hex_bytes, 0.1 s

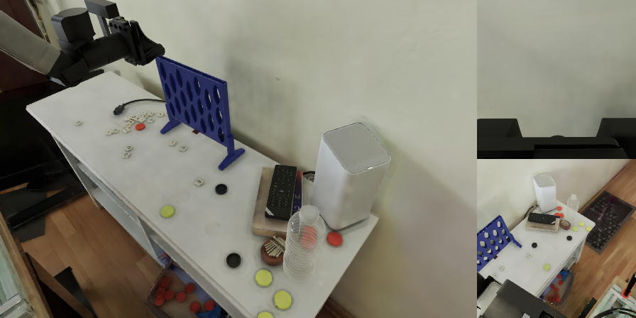R -230 313 756, 66 1 75, 75 -1 -66, 27. Camera 585, -3 69 72, 100 5 0

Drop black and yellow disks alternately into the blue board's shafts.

7DA7FF8018017ED7F9BB7
